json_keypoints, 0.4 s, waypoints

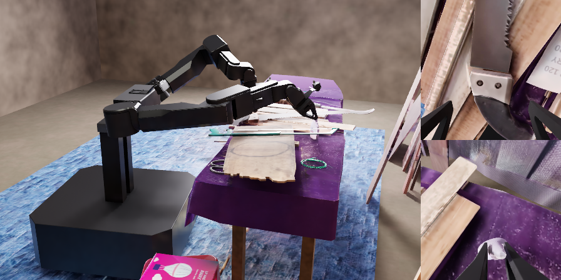R 822 76 97, 66 25 -71, 35 -94 -1, 17. L 559 230 85, 16 22 -96, 32 -93 -16, 83. Base. Camera 744 -1788 661, -17 92 -34, 98 18 0
{"right": {"points": [742.3, 45.7, 182.2, 815.0, 93.6, 97.5, 828.1, 58.7, 97.2]}, "left": {"points": [540.5, 203.6, 200.7, 575.9, 182.0, 77.0, 543.0, 277.7, 93.4]}, "base": [0.0, 0.0, 0.000]}

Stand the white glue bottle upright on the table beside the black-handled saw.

{"right": {"points": [743.5, 39.5, 180.6, 820.2, 77.5, 95.9, 827.0, 58.6, 95.9]}, "left": {"points": [540.3, 203.6, 200.7, 576.0, 182.0, 77.0, 543.0, 277.7, 93.3]}, "base": [-0.1, -0.1, 0.000]}
